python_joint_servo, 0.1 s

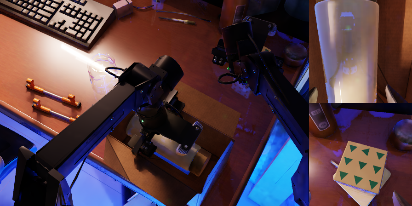R joints 17 133 118 -35 28 29, 594 -206 102, 67 -27 -69, -38 -92 0, 87. L joints -34 132 123 -73 7 88, 388 12 74, 2 -18 -98, -84 52 -12, 74. Camera -5 6 874, 52 3 -86, 2 -100 -2
right.servo_j([0.300, 2.314, 2.062, -0.608, 0.493, 0.508])
right.gripper.move(0.087)
left.servo_j([-0.601, 2.299, 2.155, -1.272, 0.124, 1.533])
left.gripper.move(0.074)

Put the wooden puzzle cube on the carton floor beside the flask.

right.servo_j([0.327, 2.394, 2.209, -0.764, 0.605, 0.673])
right.gripper.move(0.088)
left.servo_j([-0.617, 2.201, 2.095, -1.248, 0.120, 1.519])
